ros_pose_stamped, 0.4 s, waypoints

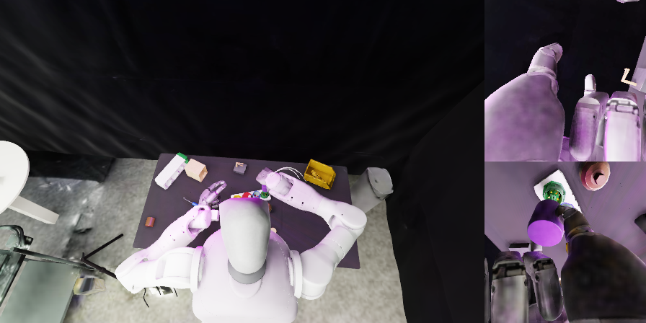R 456 -94 146, 13 -23 -97, -86 -51 1, 40, tips -47 -71 199, -46 -124 200, -25 -78 97, -4 -80 91, 14 -84 82. L 415 120 227, 55 -82 16, 57 22 -79, 54, tips -48 71 195, -48 137 196, -22 83 95, -3 85 90, 15 90 78. Camera -93 -1 1357, 50 3 -87, 4 -100 -1
right_pose: {position: {x: 0.4565, y: -0.0943, z: 0.1460}, orientation: {x: 0.862, y: -0.489, z: 0.112, w: 0.069}}
right_gripper: {position: 0.0404}
right_thumb: {thumb_x: -0.0470, thumb_y: -0.0711, thumb_z: 0.1994}
right_index: {index_x: -0.0463, index_y: -0.1241, index_z: 0.2003}
right_middle: {middle_x: -0.0254, middle_y: -0.0784, middle_z: 0.0969}
right_ring: {ring_x: -0.0044, ring_y: -0.0800, ring_z: 0.0905}
right_little: {little_x: 0.0141, little_y: -0.0844, little_z: 0.0818}
left_pose: {position: {x: 0.4148, y: 0.1200, z: 0.2273}, orientation: {x: 0.016, y: 0.646, z: -0.625, w: 0.437}}
left_gripper: {position: 0.0538}
left_thumb: {thumb_x: -0.0484, thumb_y: 0.0711, thumb_z: 0.1954}
left_index: {index_x: -0.0479, index_y: 0.1367, index_z: 0.1958}
left_middle: {middle_x: -0.0222, middle_y: 0.0833, middle_z: 0.0954}
left_ring: {ring_x: -0.0031, ring_y: 0.0849, ring_z: 0.0896}
left_little: {little_x: 0.0153, little_y: 0.0900, little_z: 0.0781}

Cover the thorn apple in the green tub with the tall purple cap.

right_pose: {position: {x: 0.4561, y: -0.0939, z: 0.1221}, orientation: {x: 0.863, y: -0.489, z: 0.112, w: 0.069}}
right_gripper: {position: 0.0255}
right_index: {index_x: -0.0464, index_y: -0.1242, index_z: 0.2003}
right_ring: {ring_x: -0.0044, ring_y: -0.0799, ring_z: 0.0906}
right_little: {little_x: 0.0140, little_y: -0.0846, little_z: 0.0817}
left_pose: {position: {x: 0.4148, y: 0.1200, z: 0.2270}, orientation: {x: 0.016, y: 0.646, z: -0.625, w: 0.437}}
left_gripper: {position: 0.0574}
left_thumb: {thumb_x: -0.0481, thumb_y: 0.0716, thumb_z: 0.1953}
left_index: {index_x: -0.0477, index_y: 0.1362, index_z: 0.1957}
